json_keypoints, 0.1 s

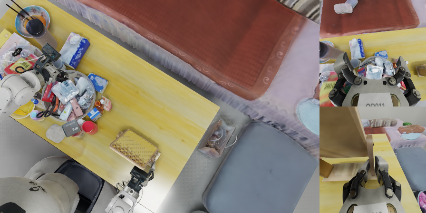R 415 -267 104, 98 -3 -18, -3 -100 0, 11. L 557 246 265, 79 -11 -60, -13 -99 1, 126. Camera 414 -292 1466, 16 9 -98, 54 -84 1
{"right": {"points": [297.2, -264.0, 124.6, 415.7, -251.3, 103.6, 414.9, -282.7, 103.5]}, "left": {"points": [462.6, 259.3, 336.9, 547.9, 173.4, 265.6, 567.0, 318.4, 263.7]}}

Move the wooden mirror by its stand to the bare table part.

{"right": {"points": [277.0, -268.0, 118.4, 395.2, -261.0, 96.9, 394.7, -281.0, 96.9]}}
